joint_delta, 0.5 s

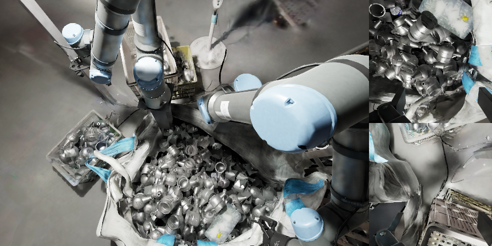R joints -168 -86 -154 -29 93 -32, -59 -490 689, 6 0 -100, -72 -69 -4, 87. L joints -54 -115 -107 -64 69 -53, 542 309 728, 1 -43 -90, 100 1 0, 88. Camera 368 6 1542, -28 -5 -96, -16 99 0

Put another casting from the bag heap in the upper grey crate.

R816427493568505613501 L500500500500500500499
